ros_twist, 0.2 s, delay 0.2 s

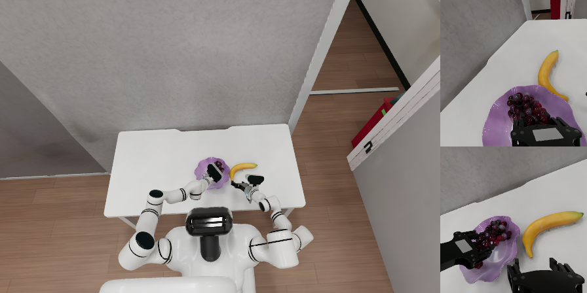R 422 -140 84, 61 36 -70, 8 -91 -40, 63. L 485 -11 94, 61 -29 -74, -69 -64 -33, 41. Camera -126 -43 1468, 50 0 -87, -2 -100 -1

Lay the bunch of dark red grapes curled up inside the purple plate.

right_twist: {linear: {x: 0.000, y: 0.000, z: 0.000}, angular: {x: 0.00, y: 0.00, z: 0.00}}
right_gripper: {position: 0.063}
left_twist: {linear: {x: -0.031, y: -0.001, z: -0.033}, angular: {x: 0.16, y: -0.13, z: -0.08}}
left_gripper: {position: 0.000}
